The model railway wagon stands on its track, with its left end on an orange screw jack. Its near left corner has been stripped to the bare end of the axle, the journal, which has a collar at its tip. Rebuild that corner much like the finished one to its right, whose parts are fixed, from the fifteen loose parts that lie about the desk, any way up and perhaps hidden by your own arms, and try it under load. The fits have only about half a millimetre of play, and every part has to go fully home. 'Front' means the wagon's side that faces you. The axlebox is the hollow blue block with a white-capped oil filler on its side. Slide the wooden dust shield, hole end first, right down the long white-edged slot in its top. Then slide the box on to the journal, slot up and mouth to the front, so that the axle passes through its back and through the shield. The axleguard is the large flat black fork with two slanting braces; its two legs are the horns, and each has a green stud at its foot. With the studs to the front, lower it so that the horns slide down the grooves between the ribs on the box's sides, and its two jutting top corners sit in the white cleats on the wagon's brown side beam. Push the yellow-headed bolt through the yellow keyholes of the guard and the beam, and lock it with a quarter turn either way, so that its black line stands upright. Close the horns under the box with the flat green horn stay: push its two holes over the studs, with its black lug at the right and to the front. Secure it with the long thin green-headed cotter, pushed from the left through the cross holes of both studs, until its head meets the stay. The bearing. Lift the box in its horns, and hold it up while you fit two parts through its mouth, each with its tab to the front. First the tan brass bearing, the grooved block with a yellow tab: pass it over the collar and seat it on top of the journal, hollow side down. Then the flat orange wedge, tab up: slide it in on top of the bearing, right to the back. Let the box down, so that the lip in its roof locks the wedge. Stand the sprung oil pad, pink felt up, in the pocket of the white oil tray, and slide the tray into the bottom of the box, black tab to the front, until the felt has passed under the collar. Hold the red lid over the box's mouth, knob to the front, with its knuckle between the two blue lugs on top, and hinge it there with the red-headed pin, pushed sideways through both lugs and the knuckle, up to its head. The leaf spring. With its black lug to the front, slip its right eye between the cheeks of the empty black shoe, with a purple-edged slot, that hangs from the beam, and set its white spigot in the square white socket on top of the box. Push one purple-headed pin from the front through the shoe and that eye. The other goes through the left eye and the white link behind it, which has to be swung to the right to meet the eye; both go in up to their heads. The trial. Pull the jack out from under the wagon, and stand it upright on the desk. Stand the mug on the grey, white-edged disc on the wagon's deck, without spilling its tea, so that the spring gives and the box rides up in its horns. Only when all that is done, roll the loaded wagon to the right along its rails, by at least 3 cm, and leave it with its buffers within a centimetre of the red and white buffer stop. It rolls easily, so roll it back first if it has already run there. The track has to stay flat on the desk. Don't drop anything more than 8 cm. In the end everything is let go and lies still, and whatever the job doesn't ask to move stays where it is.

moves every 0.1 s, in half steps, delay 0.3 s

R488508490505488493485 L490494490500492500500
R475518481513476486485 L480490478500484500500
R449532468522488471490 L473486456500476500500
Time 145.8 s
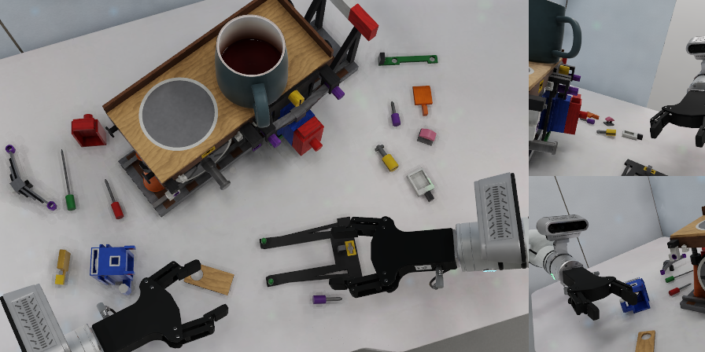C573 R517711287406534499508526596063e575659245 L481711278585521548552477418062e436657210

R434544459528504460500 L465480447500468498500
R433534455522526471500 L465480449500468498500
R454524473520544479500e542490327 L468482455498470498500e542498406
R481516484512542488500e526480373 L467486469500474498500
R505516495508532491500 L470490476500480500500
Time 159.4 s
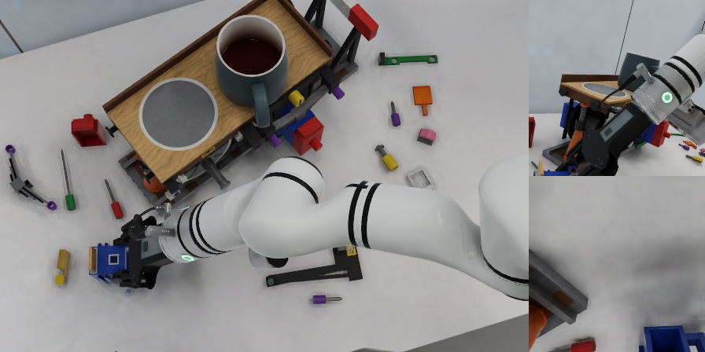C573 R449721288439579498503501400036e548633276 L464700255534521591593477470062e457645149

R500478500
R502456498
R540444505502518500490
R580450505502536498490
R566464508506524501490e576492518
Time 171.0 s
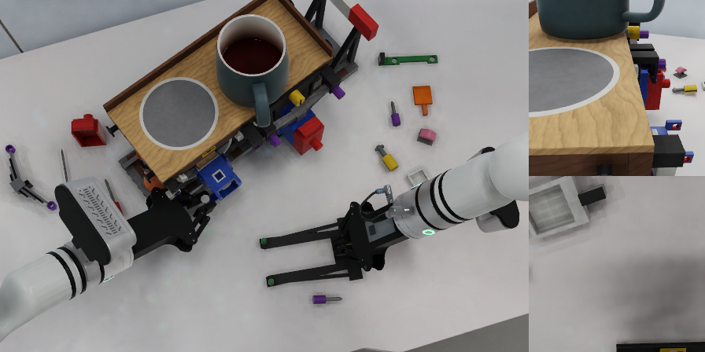C573 R520730293451587492517500401006e597624276 L479722308568552552560501420011e429650222

R500478500
R500456500
R493444482483526505495
R488442457463552512495
R485452436448568515495
R484462434440580515495
R483468436438584515495e553514445
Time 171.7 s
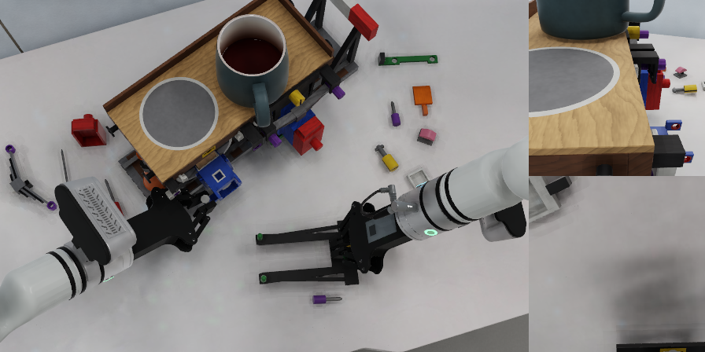C573 R519722291449585491509494401006e599620277 L479722308568552552560501420011e429650222

R484468444436584515495e549512444
R487470459437582511495
R487470471433584508495
R481466490435582510495e512484492
R478464496435580512495e504488503
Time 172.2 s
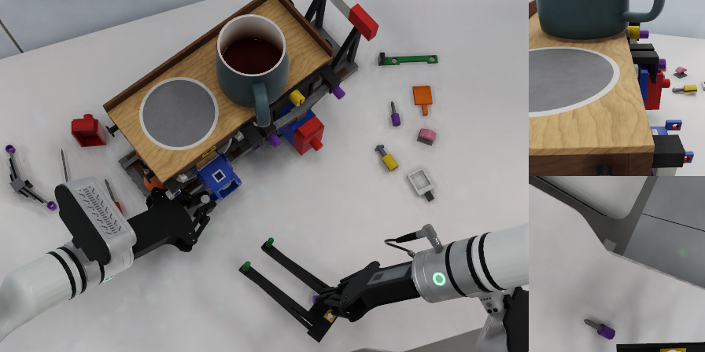C573 R513711273429570492445438444006e612620266 L479722308568552552560501420011e429650222

R469462504432580514495
R459456513432580516495e488504512
R442446528432576524495
R430436536433574530495
R426432549437572535495
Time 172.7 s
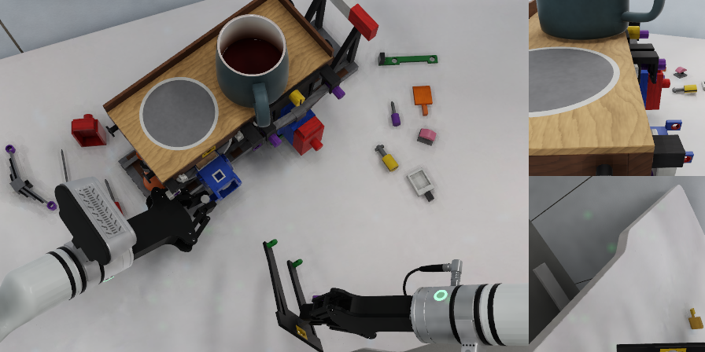C573 R506702270422562508446426539006e614618264 L479722308568552552560501420011e429650222

R422426557442568540495
R431436575444570540495
R440444582446572539495
R466474593454576530495
R487498593459578523495
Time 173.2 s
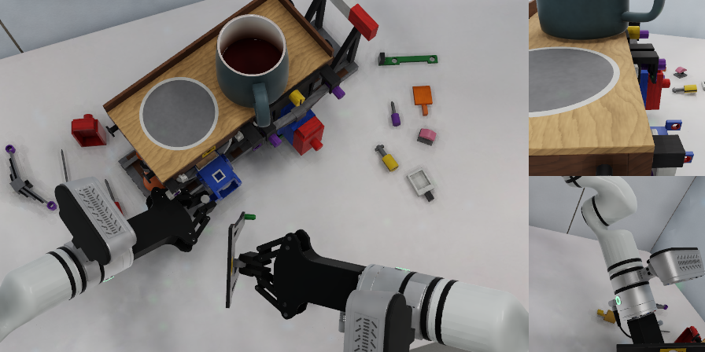C573 R490686281418549529504455589006e609628263 L479722308568552552560501420011e429650222

R503520582469568513495 L498498498497498504490
R506524564479554504495 L498496498493498507490
R494524546489528502495 L496494499494498509490e467486492
R476518528498508502495 L494492499494498509490e466482496
R485512516e488494520 L494492501
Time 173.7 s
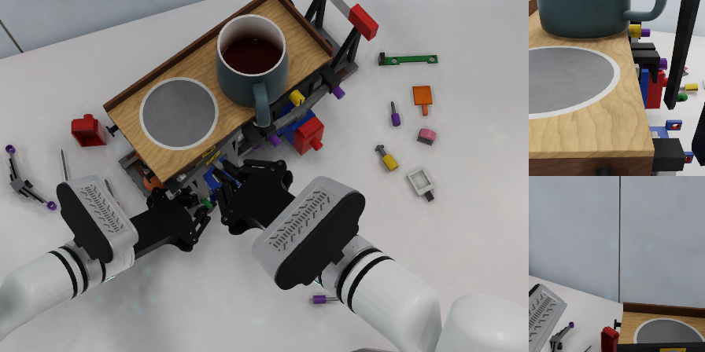C573 R485681308441548565573498568006e587652254 L479722308567554551561500421011e427650221

R491500504e499492518 L495494505
R499498504 L497494506
R503500505 L497494506
L497494506
L499494506
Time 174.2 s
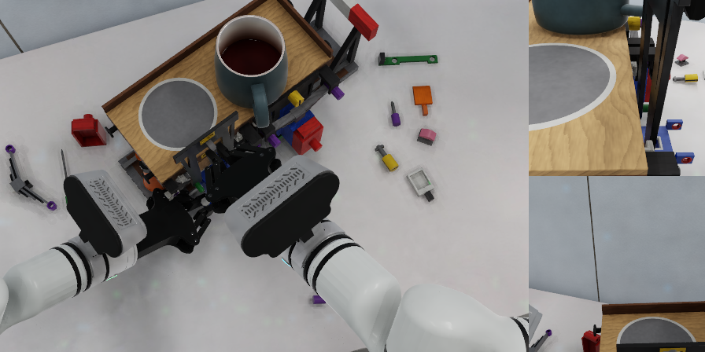C573 R482684313446550568578500562006e579654255 L479722307564559549561500421011e423647219

L499494506
L499496504
hold
hold
hold
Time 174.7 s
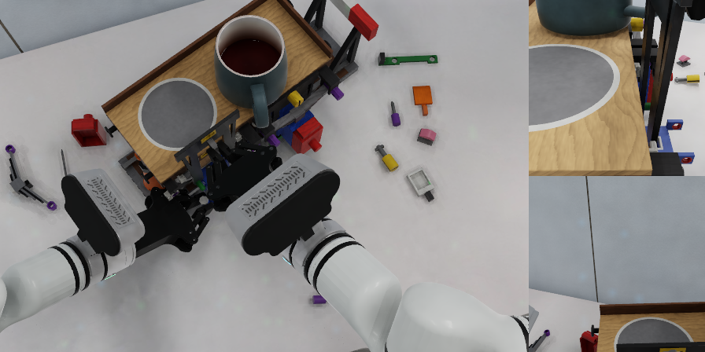C573 R482684313446550568578500562006e579654255 L479721308564559549562500421011e423647220

hold
R495504503 L502498500500500502490
R490508508 L502498498497500506490
R489504504 L502498498497502508490
R492498499 L500496500497502508490
R496498497e499492514
Re501492514
hold
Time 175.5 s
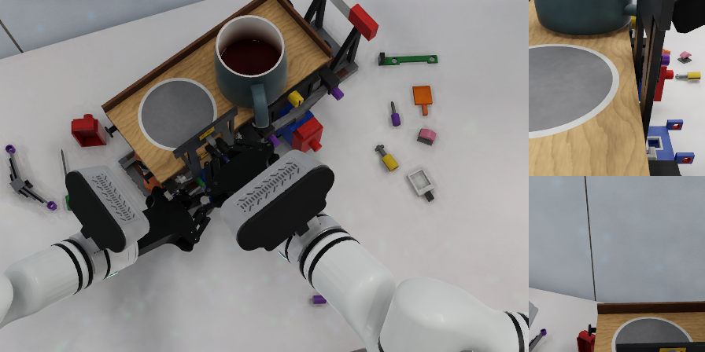C573 R482686315447550568579499562007e578654255 L479721307562562549562500421011e421646220

hold
hold
hold
hold
hold
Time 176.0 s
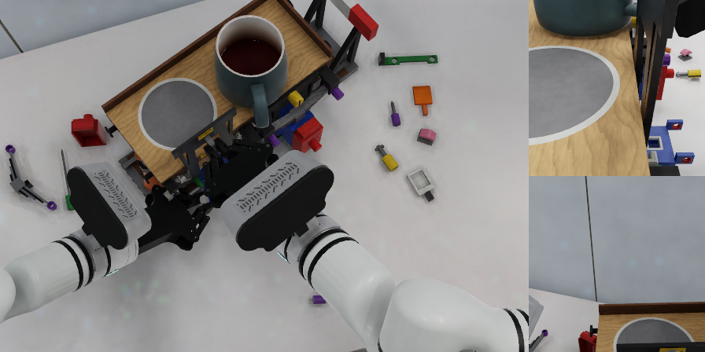C573 R481686315446550568578500562007e578653257 L479721308561563548562500421011e420645220

hold
R500504500
R500510500
R502514502
R502514502
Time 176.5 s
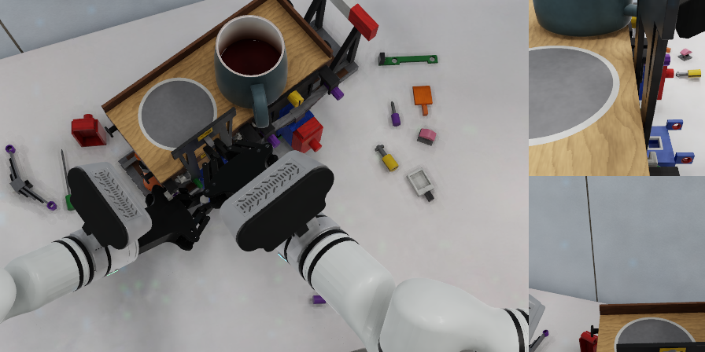C573 R481686314446550568578500562007e578653257 L479721308561563548562500421011e420645220

R500508500
R500504500e501496508
Re500494510
hold
hold
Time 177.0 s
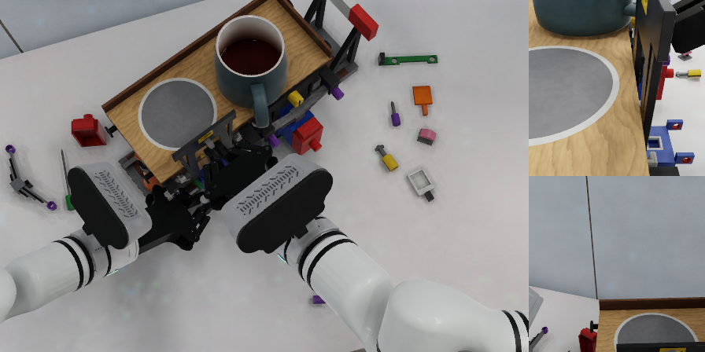C573 R481688315446550568578500562007e579653257 L479721308561563548562500421011e420645220

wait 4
R500508498
R500516498
R500520500
R500520500
R500510498
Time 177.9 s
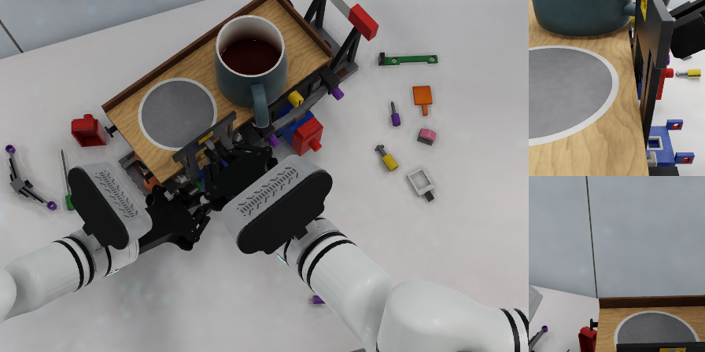C573 R481689315446550568578500562007e579652257 L479721308561563548562500421011e420645220

hold
Re501496508
Re501496508
hold
hold
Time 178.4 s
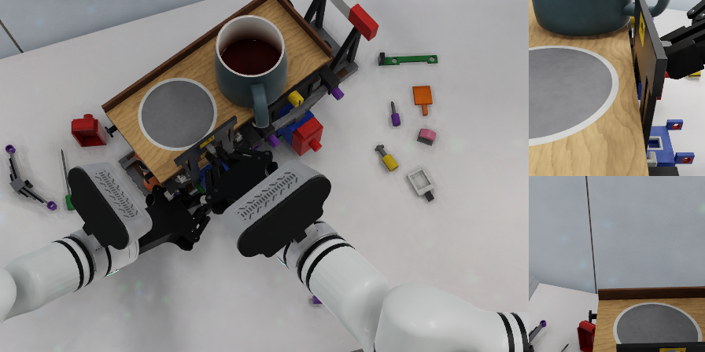C573 R481692315446550568578500562007e579653256 L479721307561563548562500421011e420645220

hold
L500500502500500500514
L500500502500500500510
L500502500500500500508
hold
hold
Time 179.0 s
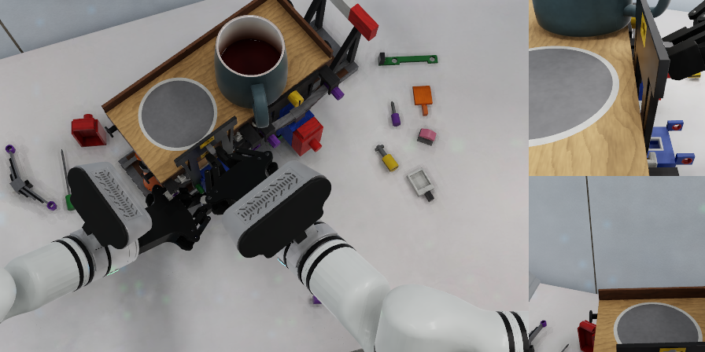C573 R481692314446550568578500562007e579653257 L479721308561563548562500421016e420645220

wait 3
L489490492
L479478484
L461476458505496497500
L453480436510492492500
L456508410515486483500
